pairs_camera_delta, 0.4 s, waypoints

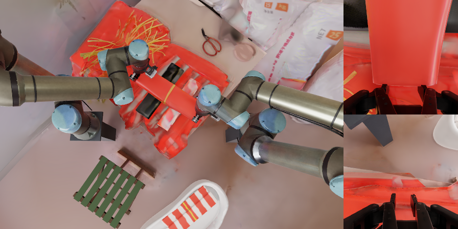R 141 -2 1012, 1 22 97, -57 80 -17, 30. L -169 -214 1068, -14 11 98, -57 80 -18, 55. Camera 1084, 0 -22 -98

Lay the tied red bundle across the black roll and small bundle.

R: position x=+15 y=+6 z=-16 rotation rx=+0.3 ry=-0.3 rz=+0.1 | L: position x=-13 y=-12 z=-9 rotation rx=-0.1 ry=+0.4 rz=+0.0
